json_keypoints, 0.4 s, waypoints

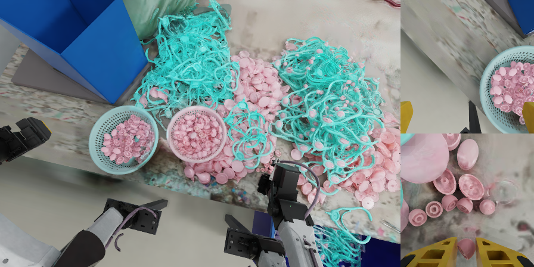R 237 -241 32, 39 -11 -91, -14 -99 6, 14. L 160 450 310, 33 32 -89, 72 -69 1, 94. Camera 151 3 752, 27 6 -96, 22 -98 0
{"right": {"points": [190.1, -228.2, 141.3, 239.9, -224.6, 30.9, 235.0, -258.1, 32.8]}, "left": {"points": [120.3, 411.5, 416.1, 200.9, 410.9, 310.5, 118.8, 489.9, 308.9]}}

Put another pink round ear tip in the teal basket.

{"right": {"points": [184.3, -226.3, 203.0, 239.8, -225.0, 95.7, 236.1, -251.8, 96.9]}, "left": {"points": [120.4, 411.4, 416.1, 200.9, 410.8, 310.5, 118.9, 489.9, 308.9]}}
